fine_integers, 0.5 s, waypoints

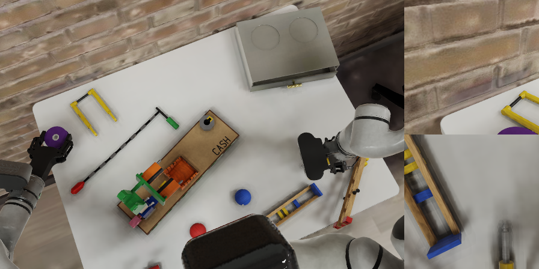R 181 -351 33, 0 -11 -99, 97 -23 2, 33. L 496 266 54, 75 -44 -49, -50 -87 0, 58. Camera 116 27 990, 25 -11 -96, -39 -92 0
18131,-35070,3313,23938,18998,-1050,3278,49580,26637,5430,24175,-6493,14179,5763

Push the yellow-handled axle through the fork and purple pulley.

18075,-34996,1623,23976,19073,-983,0,49589,26645,5439,24170,-6516,14172,1674
